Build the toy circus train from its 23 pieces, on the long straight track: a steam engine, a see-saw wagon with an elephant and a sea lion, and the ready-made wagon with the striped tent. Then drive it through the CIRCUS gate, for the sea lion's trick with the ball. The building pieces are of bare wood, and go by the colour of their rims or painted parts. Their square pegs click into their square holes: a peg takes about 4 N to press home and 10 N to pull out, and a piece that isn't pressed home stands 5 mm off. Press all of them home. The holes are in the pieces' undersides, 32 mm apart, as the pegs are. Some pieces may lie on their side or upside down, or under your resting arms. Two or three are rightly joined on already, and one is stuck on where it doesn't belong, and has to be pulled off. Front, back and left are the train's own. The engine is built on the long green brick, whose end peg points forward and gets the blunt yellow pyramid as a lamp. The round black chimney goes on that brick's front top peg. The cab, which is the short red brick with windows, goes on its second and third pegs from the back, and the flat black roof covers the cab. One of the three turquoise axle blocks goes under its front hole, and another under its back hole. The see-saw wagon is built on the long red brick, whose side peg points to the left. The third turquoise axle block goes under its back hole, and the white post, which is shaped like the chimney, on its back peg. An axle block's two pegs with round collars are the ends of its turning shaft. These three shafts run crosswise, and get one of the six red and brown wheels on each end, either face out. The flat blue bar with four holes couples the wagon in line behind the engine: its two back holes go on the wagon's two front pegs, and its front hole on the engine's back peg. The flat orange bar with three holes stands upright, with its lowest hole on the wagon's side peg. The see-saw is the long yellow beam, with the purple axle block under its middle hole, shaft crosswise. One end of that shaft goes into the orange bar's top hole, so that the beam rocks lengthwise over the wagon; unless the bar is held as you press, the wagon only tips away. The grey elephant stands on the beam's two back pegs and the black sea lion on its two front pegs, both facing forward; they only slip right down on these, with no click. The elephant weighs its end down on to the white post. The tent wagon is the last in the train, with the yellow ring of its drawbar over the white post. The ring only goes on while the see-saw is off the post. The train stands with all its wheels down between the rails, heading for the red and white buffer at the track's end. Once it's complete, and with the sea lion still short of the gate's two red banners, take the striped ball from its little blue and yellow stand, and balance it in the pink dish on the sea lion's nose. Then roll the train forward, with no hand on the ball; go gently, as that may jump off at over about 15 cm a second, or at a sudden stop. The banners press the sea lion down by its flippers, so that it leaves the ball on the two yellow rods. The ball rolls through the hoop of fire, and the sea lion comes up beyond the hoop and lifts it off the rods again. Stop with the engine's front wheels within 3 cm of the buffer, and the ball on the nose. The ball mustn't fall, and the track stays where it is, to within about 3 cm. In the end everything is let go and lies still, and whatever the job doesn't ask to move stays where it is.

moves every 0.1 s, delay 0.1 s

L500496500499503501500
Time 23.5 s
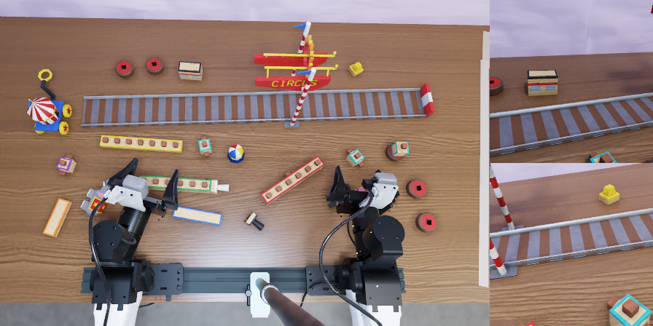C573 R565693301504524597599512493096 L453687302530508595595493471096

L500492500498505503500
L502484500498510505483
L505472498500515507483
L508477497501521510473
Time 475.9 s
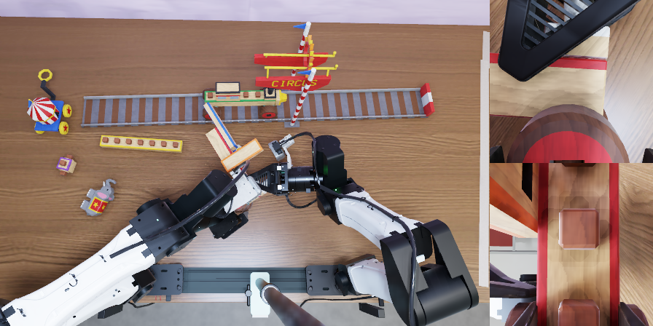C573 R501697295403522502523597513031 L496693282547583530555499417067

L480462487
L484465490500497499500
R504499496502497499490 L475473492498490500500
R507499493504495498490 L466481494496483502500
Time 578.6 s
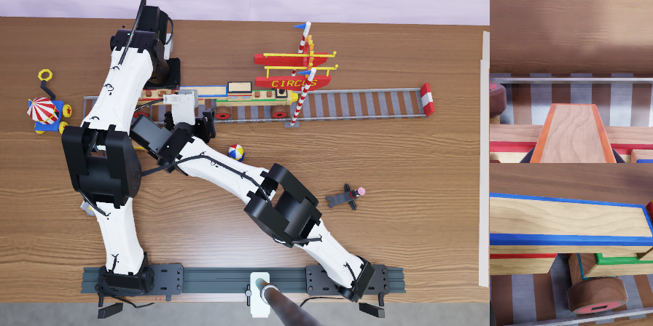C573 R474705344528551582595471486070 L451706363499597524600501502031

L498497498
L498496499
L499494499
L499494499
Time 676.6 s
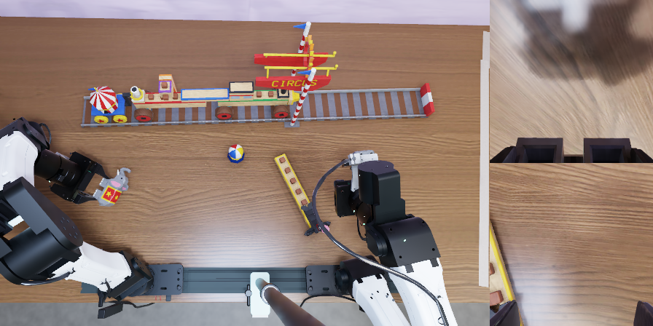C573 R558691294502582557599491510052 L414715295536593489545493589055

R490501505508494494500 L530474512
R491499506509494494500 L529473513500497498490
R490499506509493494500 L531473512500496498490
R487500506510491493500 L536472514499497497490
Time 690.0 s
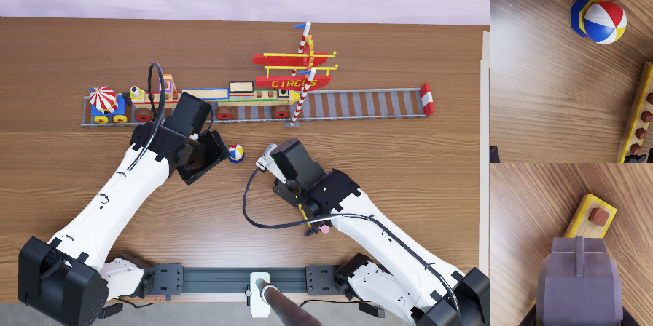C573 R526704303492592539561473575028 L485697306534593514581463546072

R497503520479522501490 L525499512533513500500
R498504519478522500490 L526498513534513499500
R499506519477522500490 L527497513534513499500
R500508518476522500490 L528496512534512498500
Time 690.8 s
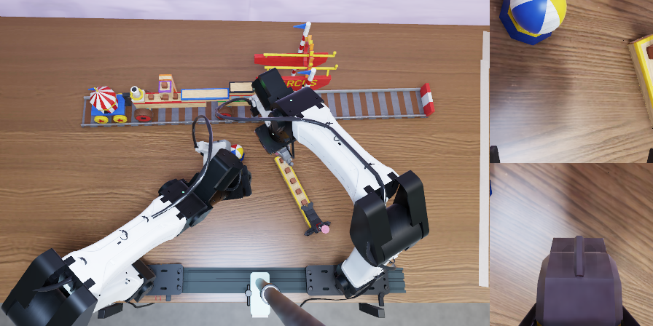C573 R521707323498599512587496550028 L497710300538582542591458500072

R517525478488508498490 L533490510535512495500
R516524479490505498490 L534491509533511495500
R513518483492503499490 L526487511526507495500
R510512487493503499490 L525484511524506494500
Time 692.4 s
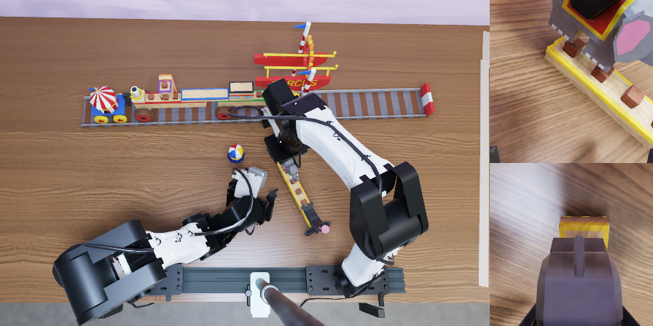C573 R526715317500600499591500542028 L514718297553557563585471455072

L505485504507499495500
L504487503506499495500
L504488503505500496500
L503490502504500496500
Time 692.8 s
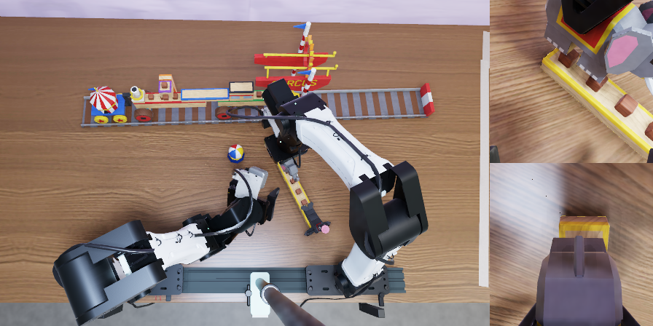C573 R526715316500600499591500542028 L515716298554553565584471455072

L503493502503500497500
L502495501
L501498500
hold
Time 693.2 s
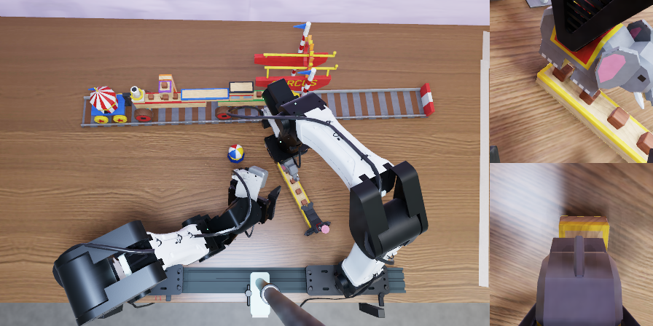C573 R526715316500600499591500542028 L516714298555550567583470454072

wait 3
R501502500
R503504499
R505506498
R506508496
R504507497
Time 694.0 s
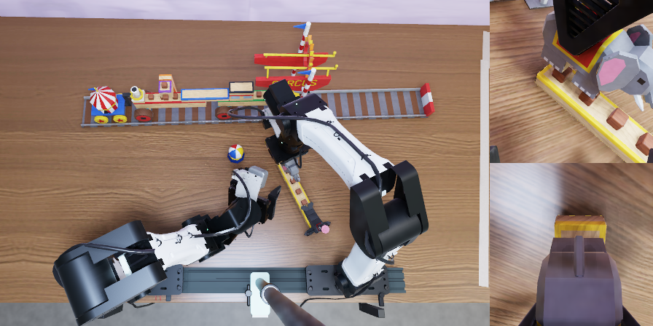C573 R527717316500600498591500542028 L516714298555549567583470454072

R501506498
R499503500
hold
hold
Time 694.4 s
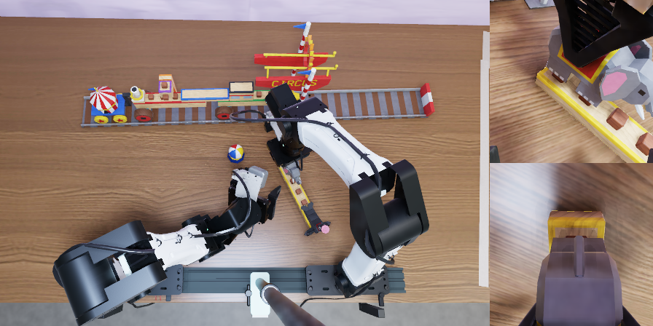C573 R528719315501600498591500542028 L516714298555549567583470454072

hold
hold
hold
R500497500
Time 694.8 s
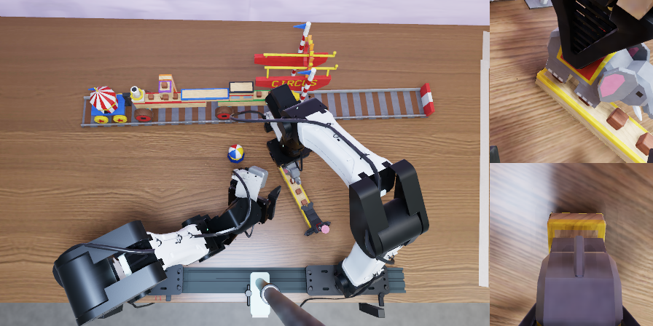C573 R528719315500600498591500542028 L516714298555549567583470454072

R500497501
R500497501
R500496501
R500497500
R500498500
R500500500
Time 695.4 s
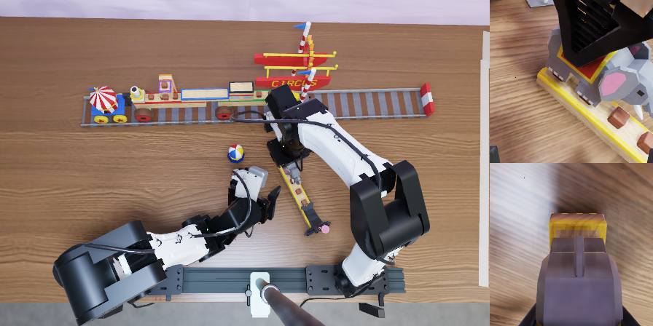C573 R528719315500600499591501542028 L516714298555550567583470454072

R500502499
R500503499
R499504499
R499503500
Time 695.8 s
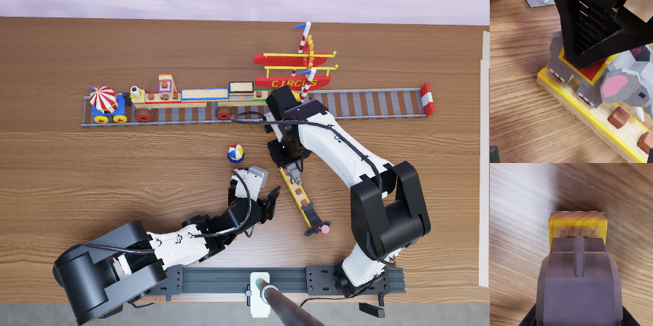C573 R528719315500600499591501542028 L516714298555550567583470454072

R499502500
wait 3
R500504500500500499490
R500506500
R500508500
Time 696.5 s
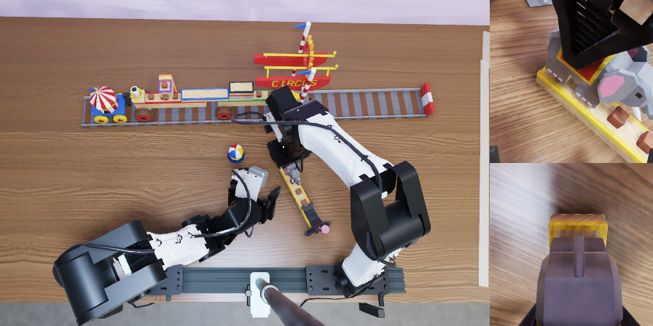C573 R528720315500600499591501542028 L516714298555550567583470454072

R500508500
R500508500
R500508500
R500508500
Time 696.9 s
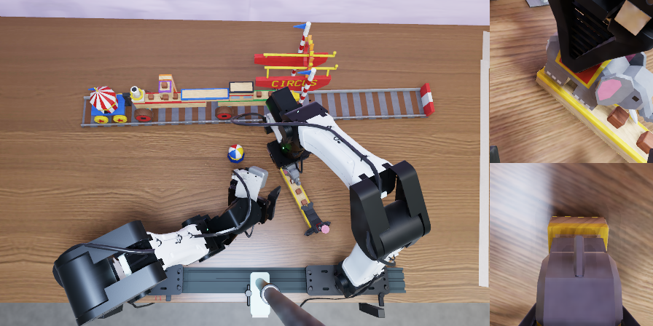C573 R528721315499600500591501542028 L516714298555550567583470454072

R500507500
R500505500
R501504500
R501504499499501498518
R500504500499501498518
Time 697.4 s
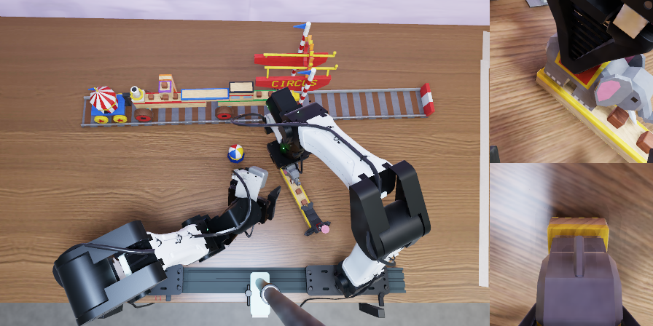C573 R528721315499600500591501542030 L516714298555550567583470454072

R500504500499501498513
R500504500
R500504500
R500504500
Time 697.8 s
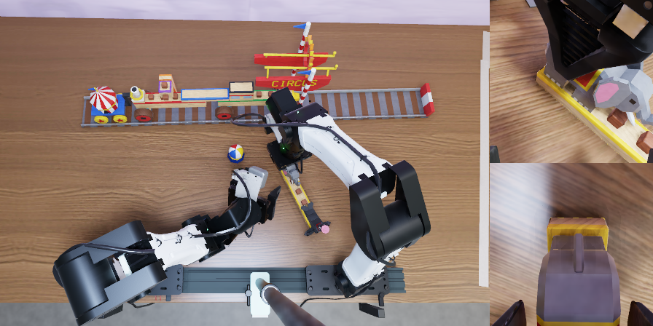C573 R528721315499600500591500542044 L516714298555550567583470454072

R500503500
R500503500
R500502500
hold
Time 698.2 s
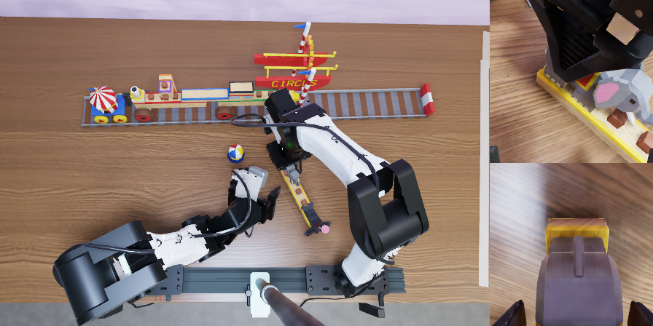C573 R528722315501600500591499541044 L516714298555550567583470454072

hold
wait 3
R500490500 L502501498501503501500
R500480500 L505502495502505502500
R500467500502500501500 L507504493504509503481
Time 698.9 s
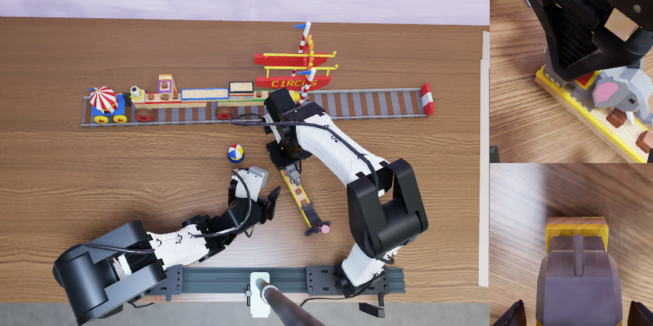C573 R528721315501600499591499541044 L516714298556550567583470453072

R501457499503500501500 L509504492506512503481
R502459496503499501500 L508504493506511503490
R512459491506502503500 L509503493507512503483
R523464484508505504500 L511501493508514502483
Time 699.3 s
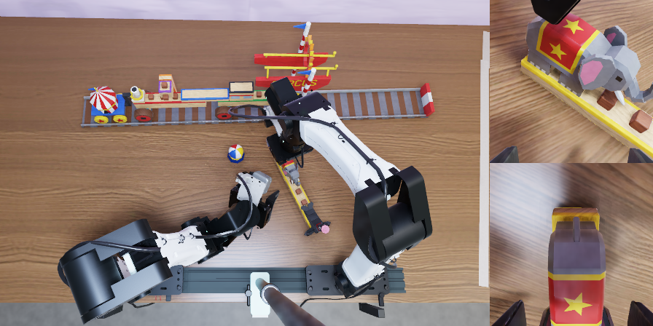C573 R528711316500600501591499541044 L517716295560550563579475445050

R532468479509507504500 L512501493508515502491
R538474478510510504500 L512502492509516503483
R540482479511511504500 L513500493509516502483
R540488480511512504500 L512500493510517502491
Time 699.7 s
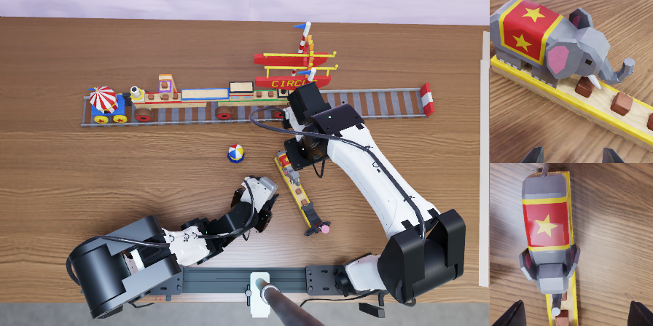C573 R536702310497599510594499534044 L520718292567549556571481433026

R540489482513513504500 L512501494510517502500
R539489485515514504500 L512501495510517503500
R533490488514513504500 L511501497509515502500
R533491488514514503500 L513500499509515502500
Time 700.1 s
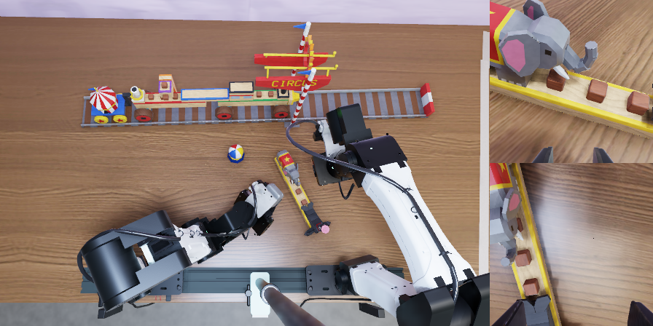C573 R550698302496598520598500520044 L523720290573548548560488421021

R533492489514515502500 L514500502509515501500
R529494490512513502500 L514498504508512500500
R526494491511512501500 L514495506508511499500
R522495493509511501500 L514494506507510499500
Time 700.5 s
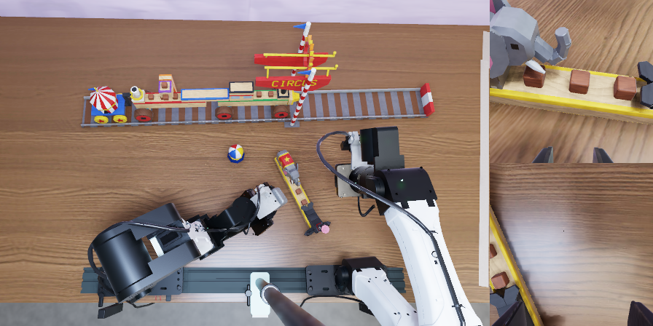C573 R560696297499595531600500504044 L525722289577549541550494414021

R520497493508510501500 L512495507507508499500
R514497496507507500500 L510496507505506498500
R512498497506506500500 L509498506504504498500
R510499497505505500500 L509497507503503498500
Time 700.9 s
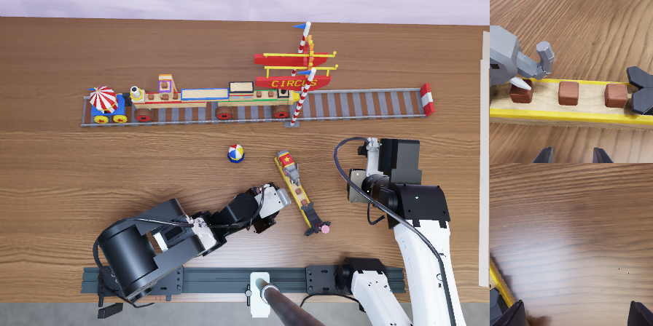C573 R566694295502593536600500494044 L527723289579548537543498410021

R511499497505506500500 L510495508503502498500
R510499497505505500500 L509495508503501497500
R508499497505504500500 L507497508503501498500
R508500497504505500500 L505498507
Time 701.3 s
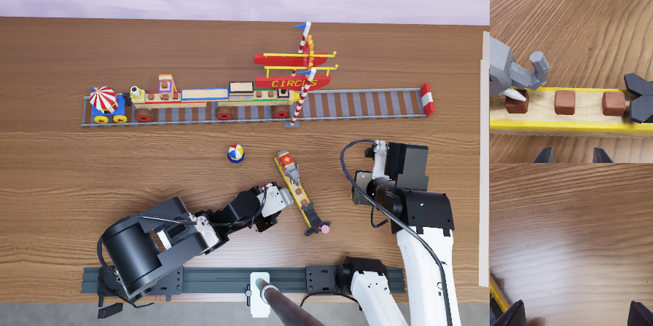C573 R569694293505592538599500488044 L528723289580548536542499409021

R508500497504504500500 L505496507502501498500
R508500497504504500500 L505495507502500498500
R506500498503503500500 L505495507502500498500
R503501499503501500500 L504496507502500498500
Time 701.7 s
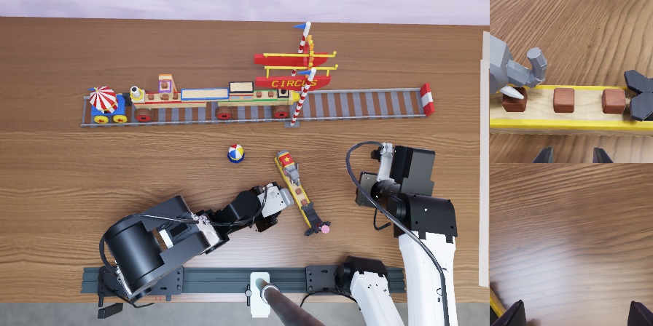C573 R571693292506592540599500484044 L529723289580548536541499409021

L503497506
L502498503
L501498501
L502498500
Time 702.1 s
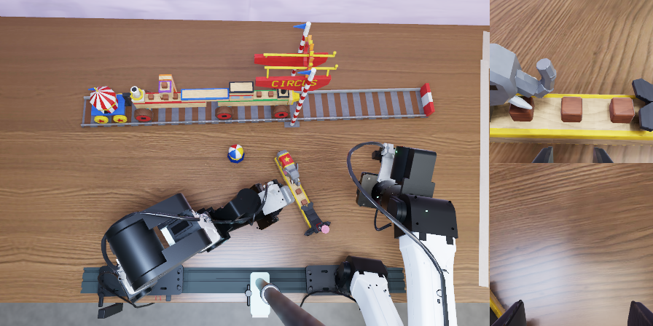C573 R572693292507592540599500483044 L529722291581547536541499409021

L501498500
R500499503
R500498504
R500499503
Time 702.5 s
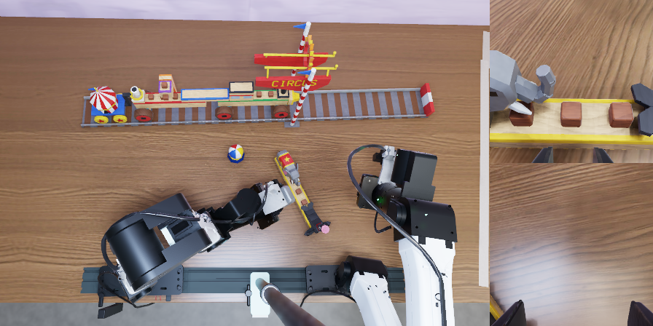C573 R572694292507591541598500483044 L530722291581546536541500409021

R500499502
hold
hold
hold
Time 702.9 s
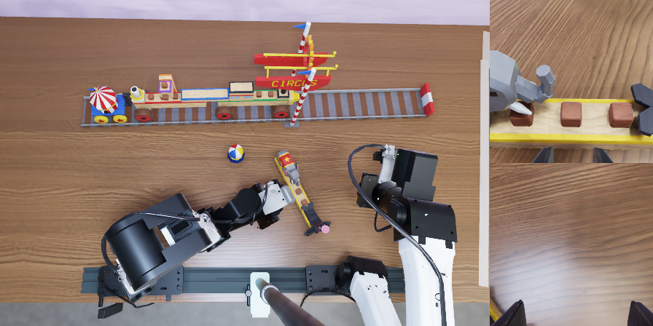C573 R572693292507591542599500483044 L530722291581546536541500409021

hold
L504502502
L509505504
L513508506
L514510506
L511508505
L509506504
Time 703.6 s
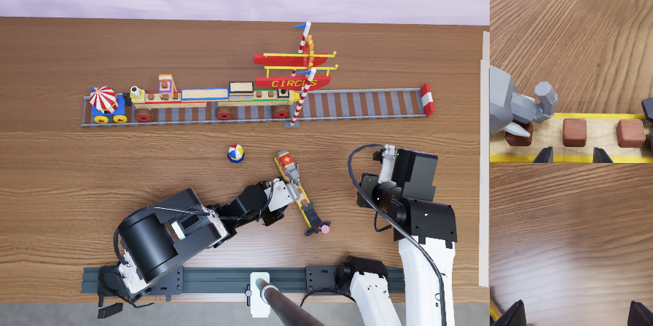C573 R572693292507591542599500483044 L533724293581546536541500409021

L508505503
L508505503
L507505502
L507506501
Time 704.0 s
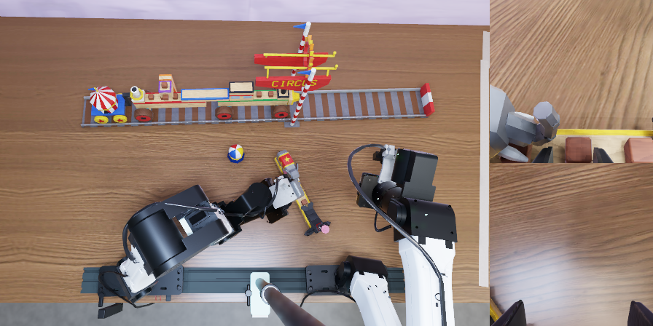C573 R572693292507591542599500483044 L536725295581546537541500409021

L507506501
L505505501
L503503500
L502501499
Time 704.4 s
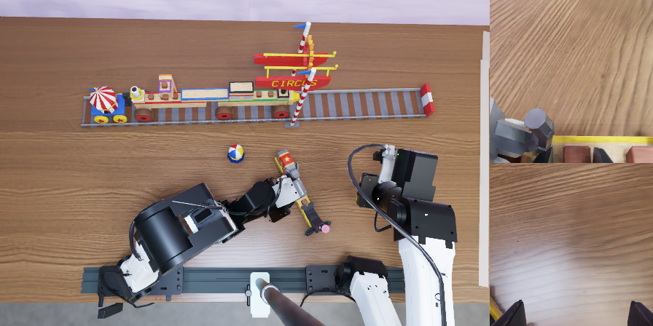C573 R572693292507591542599500483044 L538726296581546536541500409021

hold
hold
hold
hold
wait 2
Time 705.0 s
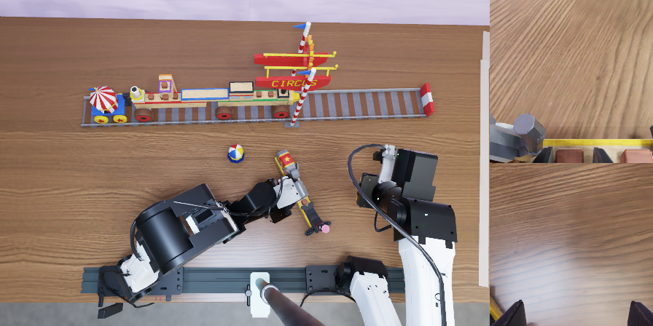C573 R572693292507591542599500483044 L538726295581546536540500408021

L498502501
L499501501
hold
hold
L499501500500499500478
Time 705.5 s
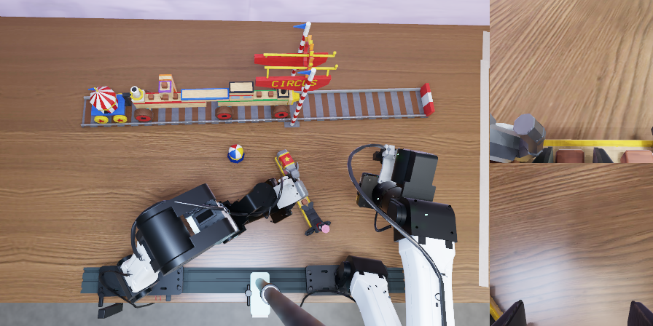C573 R572693292507591542599500483044 L538727295581546536541500409021

L499501500500499500478
L499501500500500500488
L499501500500500500488
L499501500500500500488
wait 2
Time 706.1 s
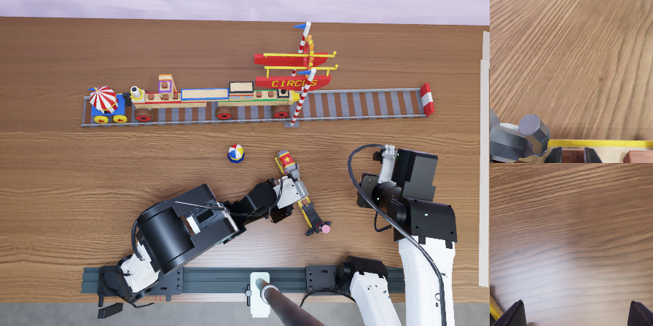C573 R572694292507591542599500483044 L538726295581545537541500409013

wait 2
R491497505501500502500 L499491499
R482493509502499503500 L499482499
R471489516503498505509 L498468499500498500490
R465484521505498506509 L497455499500497500490
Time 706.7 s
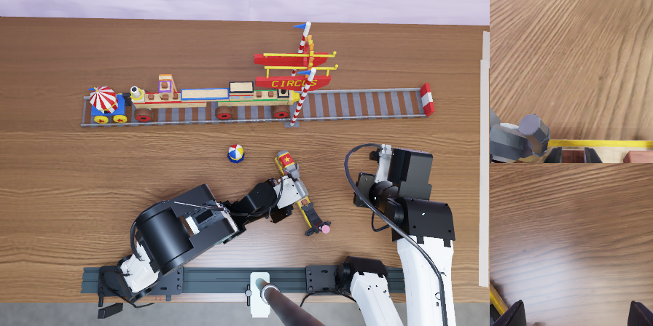C573 R569693293504591542599502485046 L538726295580547536542500409013

R472483520506501505505 L499452501502496498490
R472482521507502506509 L490454499502495497490
R471481524508502507509 L479462497501493498490
R465479528509500508505 L468466495501492499490
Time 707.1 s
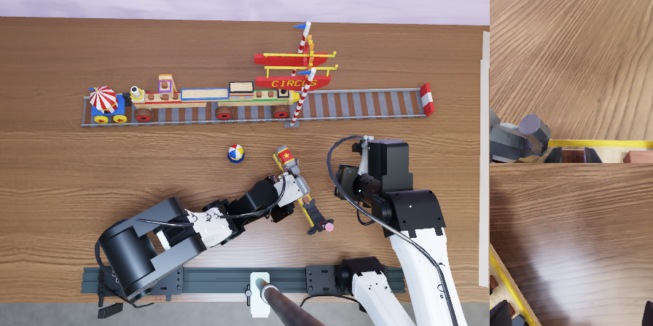C573 R558690297497590544599508490059 L536715295579547539545499411013

R474482523508501506500 L476471497501493499490
R473481524508501507509 L475471498502492498490
R470480525509500508509 L470473498502491498490
R462478529510499509505 L461474496502490498490
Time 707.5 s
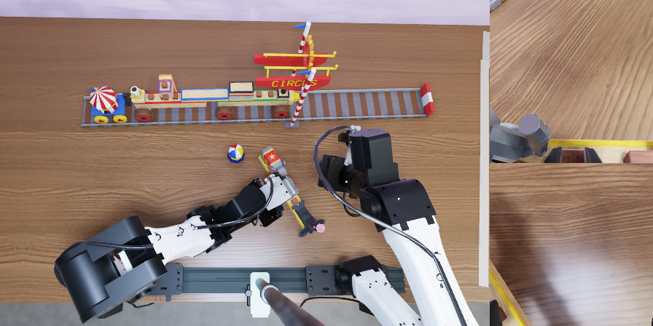C573 R549687302490588547599515493067 L527710292575549544551499414013

R470481524509499508500 L471475498502492497490
R469479525510499509500 L472475499502492497490
R466478526510499510500 L467478500502490498490
R458475529511497511500 L458478498502489498490
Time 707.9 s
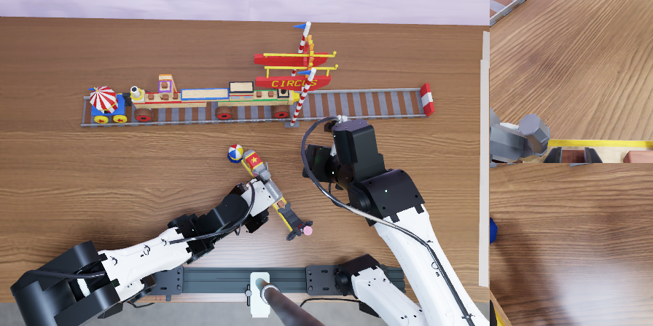C573 R540684307483584551598522496070 L517705290572548549557499418013

R466478525509498509500 L467480501502490498490
R466477525510498510500 L467482503501489499490
R464476525510498511500 L463485503501489500490
R456474528511496512500 L455484502501487500490
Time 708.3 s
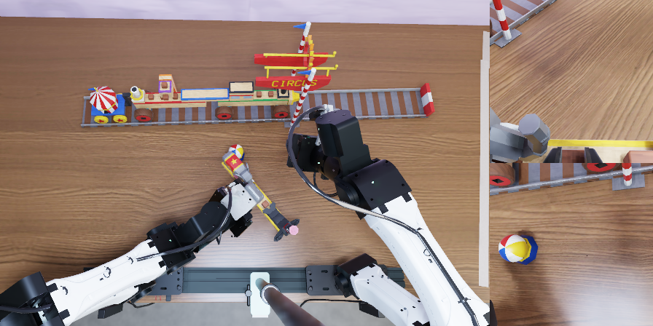C573 R530680313476580555596529501070 L507699289569547556563499423013

R464477524510497511500 L464486503501490500490
R464476524510497511500 L464489505500490501490
R462475525510497511500 L461493507499489502490
R454472528511496512500 L455489508500488501490
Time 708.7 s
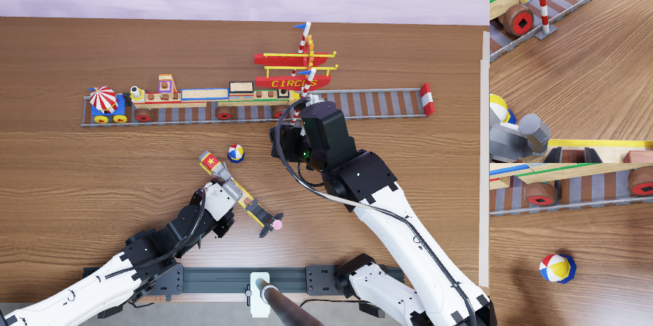C573 R521677318468575558593536506070 L495696290562546563572499430013

R462475523510496511500 L467488505501492500490
R463475523510497511500 L469492508500493501490
R461473524510497511500 L468493512500493502490
R454470527511496512500 L463489517501492501490
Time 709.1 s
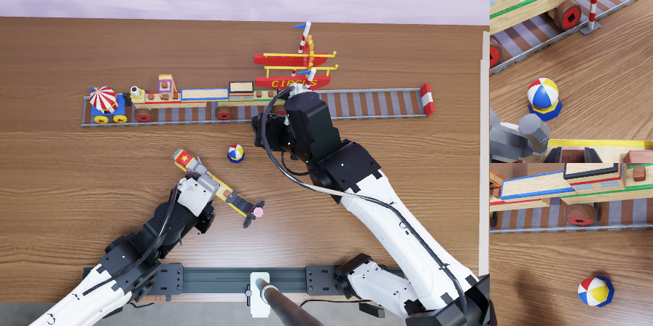C573 R511673323460569561590542511070 L483694293553547570580499440013

R463474522509496511500 L475484511504496500490
R466475520509497510500 L482478515505497499490
R467475519508497510500 L484476521506498498490
R461473521509497510500 L477471530507494498490
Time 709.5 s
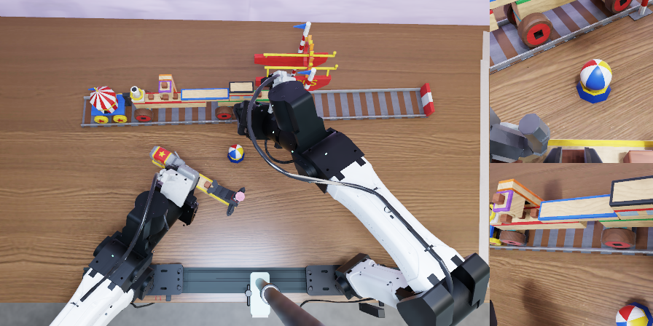C573 R501669329454563562586548516070 L472696298543551574587499450013

R468478517508497508500 L485471525508497498490
R472480515507498508500 L492464528510499497490
R474480514507498507500 L493459534512498497490
R472478515507498508500 L487454543513494497490
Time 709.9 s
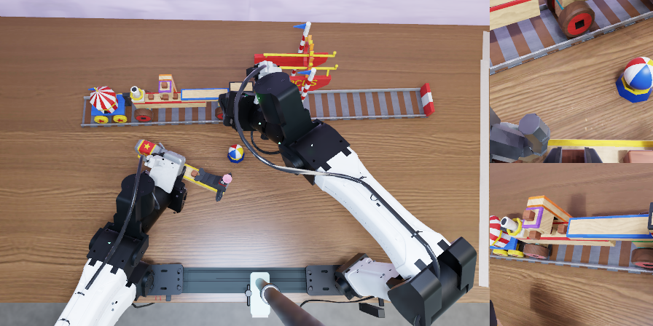C573 R494666333449558563584551520070 L464697305535556575591498459013

R476481512506498507500 L491456535514496498490
R479483510505499506500 L492456536514496498490
R482484509505499505500 L492454539514495499490
R480484510505499505500 L489453548513493499490
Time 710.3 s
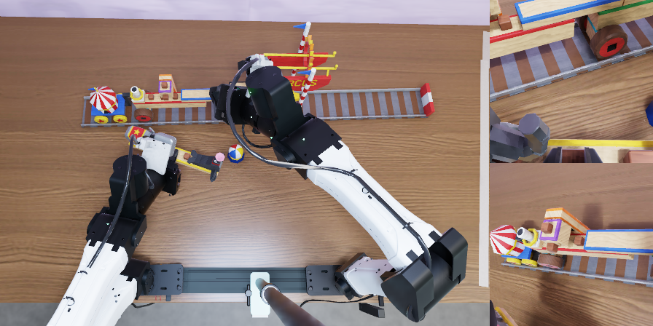C573 R490664335447555564582553522070 L460694314529556578594498467013

R483486509505499505500 L491456538513494499490
R487488507504499504500 L491455539513493499490
R490489505504499504500 L490454541512492499490
R490489505504499504500 L487453549512490499490
